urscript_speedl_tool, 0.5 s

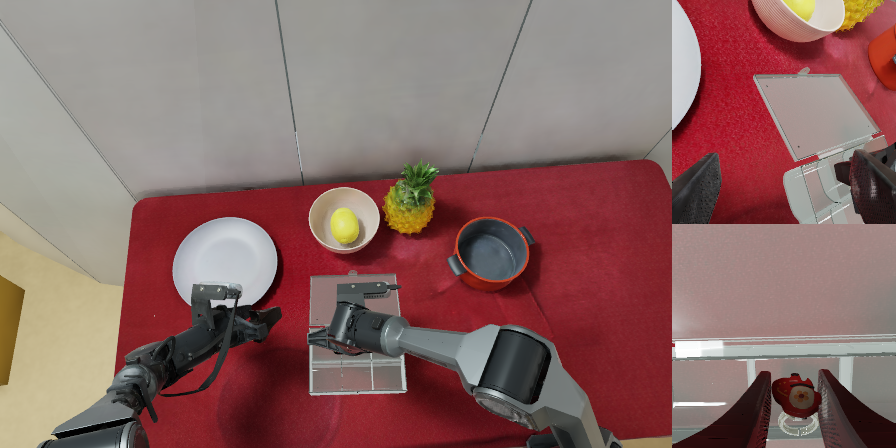R 13 987 246, 3 99 15, 100 -3 3, 24. L -155 894 275, 59 59 54, 79 -57 -24, 71. Camera 1024, -2 89 45, 100 2 0

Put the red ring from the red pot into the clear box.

speedl(in_tool([-0.004, 0.001, 0.015, 0.00, 0.00, 0.00]), a=5) # right
rq_move(203) # right
speedl(in_tool([0.000, 0.000, 0.000, 0.00, 0.00, 0.00]), a=5) # left
rq_move(72) # left
